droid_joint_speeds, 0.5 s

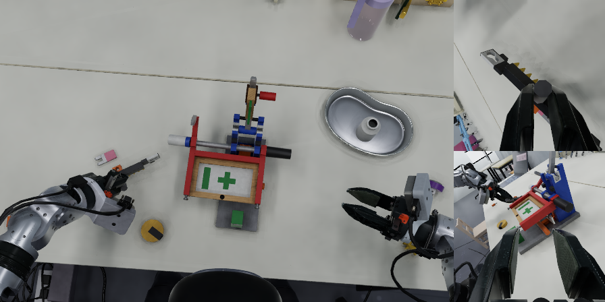R joints 0 -88 19 4 91 1 70, 233 -191 143, 37 92 -11, 80 -38 -46, 31. L joints -12 87 -23 -12 13 -19 -33, 266 203 48, 46 -39 -80, -65 45 -60, 12. Camera 68 2 925, 29 1 -96, 5 -100 0

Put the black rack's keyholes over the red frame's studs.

[0.00, 0.00, 0.00, 0.00, 0.00, 0.00, 0.00, 0.61, 0.02, 0.18, 0.09, -0.13, -0.14, -0.03, -0.03, 1.00]
